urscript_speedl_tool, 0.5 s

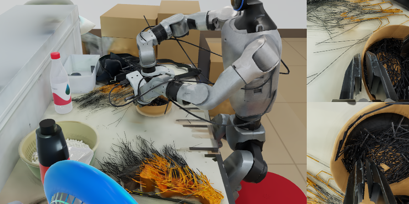R -3 581 1083, 12 99 1, 10 0 -100, 4. L -63 572 1027, -31 62 72, 86 -15 49, 6. Camera 612, 0 49 87, 100 0 0

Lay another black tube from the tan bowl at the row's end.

speedl(in_tool([-0.001, 0.000, 0.012, 0.00, 0.00, 0.00]), a=5) # right
rq_move(246) # right
speedl(in_tool([0.000, 0.000, 0.000, 0.00, 0.00, 0.00]), a=5) # left
rq_move(242) # left
